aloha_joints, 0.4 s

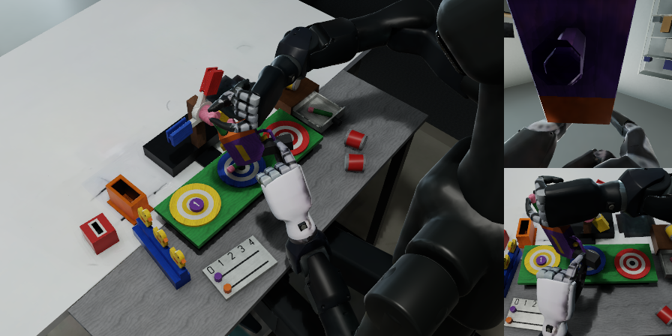R joints -87 -29 73 13 -92 0 -45, 453 146 341, 59 81 -1, -81 59 -7, 14, tips 12 101 167, 13 135 184, -2 93 119, -22 96 123, -41 100 123. L joints -5 -1 -22 -13 86 5 46, 381 43 224, 78 -63 7, 0 12 99, 28, tips 31 107 165, 32 157 173, 30 105 106, 50 108 102, 68 113 99. Camera -67 579 1036, 43 -45 -78, -72 -70 0
[-0.083, -0.009, -0.388, -0.231, 1.504, 0.086, 0.801, 0.29, 0.031, 0.107, 0.165, 0.032, 0.157, 0.173, 0.030, 0.105, 0.106, 0.050, 0.108, 0.102, 0.068, 0.113, 0.099, -1.524, -0.499, 1.278, 0.230, -1.601, -0.003, -0.783, 0.15, 0.012, 0.101, 0.167, 0.013, 0.135, 0.184, -0.002, 0.093, 0.119, -0.022, 0.096, 0.123, -0.041, 0.100, 0.123]

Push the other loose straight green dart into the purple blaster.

[-0.084, -0.009, -0.387, -0.228, 1.502, 0.080, 0.807, 0.05, 0.031, 0.106, 0.165, 0.032, 0.157, 0.173, 0.030, 0.105, 0.106, 0.050, 0.108, 0.102, 0.068, 0.113, 0.099, -1.504, -0.517, 1.292, 0.187, -1.619, 0.019, -0.744, 0.00, 0.012, 0.101, 0.167, 0.013, 0.135, 0.184, -0.002, 0.093, 0.119, -0.022, 0.096, 0.123, -0.041, 0.100, 0.123]
